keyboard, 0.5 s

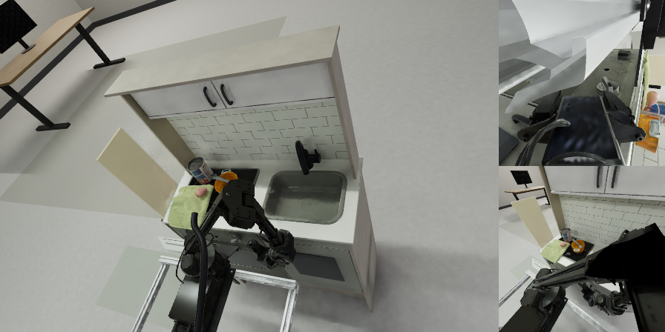R -305 814 413, -77 50 41, -40 -87 30, 55. Camera 754, -28 70 66, 93 37 0

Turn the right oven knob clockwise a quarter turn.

esc
